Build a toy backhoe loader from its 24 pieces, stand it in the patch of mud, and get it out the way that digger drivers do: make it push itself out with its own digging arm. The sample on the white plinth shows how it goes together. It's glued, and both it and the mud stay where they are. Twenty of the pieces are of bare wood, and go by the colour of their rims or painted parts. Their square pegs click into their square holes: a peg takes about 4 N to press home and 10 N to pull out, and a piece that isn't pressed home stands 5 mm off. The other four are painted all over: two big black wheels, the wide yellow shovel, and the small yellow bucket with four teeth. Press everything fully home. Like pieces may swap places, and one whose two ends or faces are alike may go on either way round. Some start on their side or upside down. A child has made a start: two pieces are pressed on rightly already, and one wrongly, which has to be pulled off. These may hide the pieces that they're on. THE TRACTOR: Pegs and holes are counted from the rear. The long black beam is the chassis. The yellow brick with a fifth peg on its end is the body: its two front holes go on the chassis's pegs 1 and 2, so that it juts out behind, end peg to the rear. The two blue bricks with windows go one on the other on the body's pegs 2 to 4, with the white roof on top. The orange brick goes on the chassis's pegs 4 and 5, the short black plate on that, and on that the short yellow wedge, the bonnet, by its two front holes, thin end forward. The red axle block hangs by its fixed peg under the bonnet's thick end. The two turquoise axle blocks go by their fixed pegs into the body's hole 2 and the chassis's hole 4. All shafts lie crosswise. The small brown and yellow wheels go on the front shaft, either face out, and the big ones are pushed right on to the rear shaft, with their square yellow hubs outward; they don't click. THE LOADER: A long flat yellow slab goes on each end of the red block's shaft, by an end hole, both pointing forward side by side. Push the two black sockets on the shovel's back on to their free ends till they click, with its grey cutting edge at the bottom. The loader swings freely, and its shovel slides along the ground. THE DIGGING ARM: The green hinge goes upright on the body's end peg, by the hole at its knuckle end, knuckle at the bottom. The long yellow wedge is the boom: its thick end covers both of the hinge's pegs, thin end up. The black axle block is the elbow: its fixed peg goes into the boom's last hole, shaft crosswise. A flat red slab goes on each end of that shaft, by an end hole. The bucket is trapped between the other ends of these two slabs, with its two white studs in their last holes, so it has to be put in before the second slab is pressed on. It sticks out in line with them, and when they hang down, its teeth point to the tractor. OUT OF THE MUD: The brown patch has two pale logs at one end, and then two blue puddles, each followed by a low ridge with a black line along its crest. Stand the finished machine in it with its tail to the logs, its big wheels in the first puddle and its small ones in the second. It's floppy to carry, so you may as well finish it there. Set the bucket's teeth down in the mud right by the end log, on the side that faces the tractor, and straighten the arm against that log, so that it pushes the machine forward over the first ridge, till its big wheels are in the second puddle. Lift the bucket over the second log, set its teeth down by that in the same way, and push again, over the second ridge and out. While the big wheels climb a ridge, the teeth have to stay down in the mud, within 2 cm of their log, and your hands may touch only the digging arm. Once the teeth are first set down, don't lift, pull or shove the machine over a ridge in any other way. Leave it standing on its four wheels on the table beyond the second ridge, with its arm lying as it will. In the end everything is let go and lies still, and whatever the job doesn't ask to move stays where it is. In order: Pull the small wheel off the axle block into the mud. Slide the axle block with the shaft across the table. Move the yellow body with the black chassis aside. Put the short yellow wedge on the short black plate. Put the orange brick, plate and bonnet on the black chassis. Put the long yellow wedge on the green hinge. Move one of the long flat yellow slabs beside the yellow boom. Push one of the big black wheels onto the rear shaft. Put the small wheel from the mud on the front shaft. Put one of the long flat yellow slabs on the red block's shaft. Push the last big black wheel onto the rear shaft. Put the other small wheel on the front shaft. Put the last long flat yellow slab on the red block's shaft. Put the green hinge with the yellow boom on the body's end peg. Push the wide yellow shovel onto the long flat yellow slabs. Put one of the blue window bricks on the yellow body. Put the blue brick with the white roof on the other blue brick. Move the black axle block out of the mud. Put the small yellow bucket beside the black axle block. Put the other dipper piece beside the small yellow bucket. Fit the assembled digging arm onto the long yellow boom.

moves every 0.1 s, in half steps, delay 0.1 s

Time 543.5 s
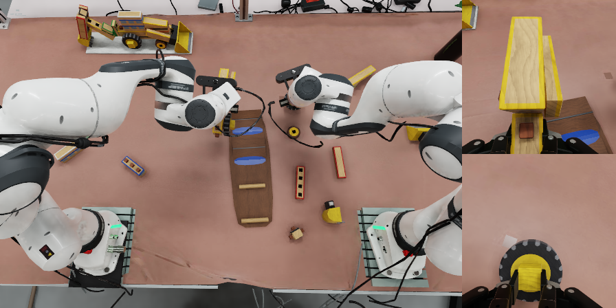C572 R559750386511591541595478523028e605612295 L487725367510585552599497486032e401602283

R475468434528522496490
R473466432532526496490
R481466446528522496490
R475466440532524496490
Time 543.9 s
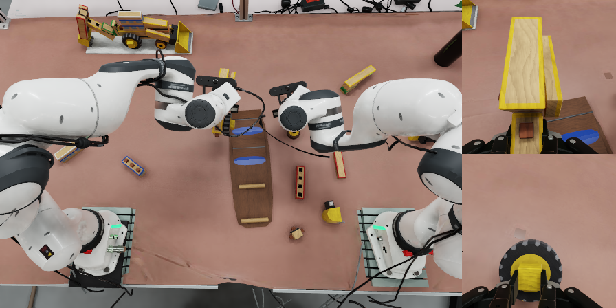C572 R552748375517582554597475506028e600610286 L487725367510585552599497486032e401602283

R475464436534524496490
R481466450530520496490
R475466440532522496490
R471468436534524496490
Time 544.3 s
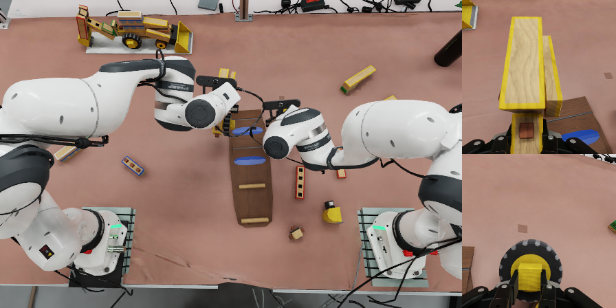C572 R548746365525573563596474491028e596610278 L487725367510585552599497486032e401602283

R475472448530520496490
R465474444532522496490
R459478440534526494490
R466486452528524496490
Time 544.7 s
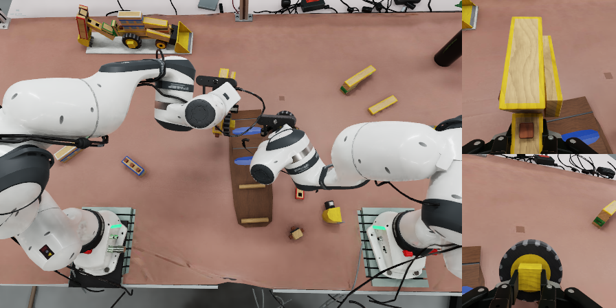C572 R544741356532562572595476478028e593611272 L487725367510585552599497486032e401602283

R461492440530526494490
R459492432532530494490
R467494444526528494490
R461494434528528494490
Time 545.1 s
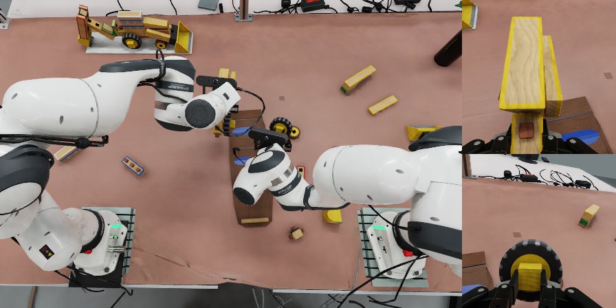C572 R539739347541550577591480464028e586615267 L487725367510585552599497486032e401602283

R459492428532530494490
R469492440526528494490
R463494430528528494490
R461494422532532494490
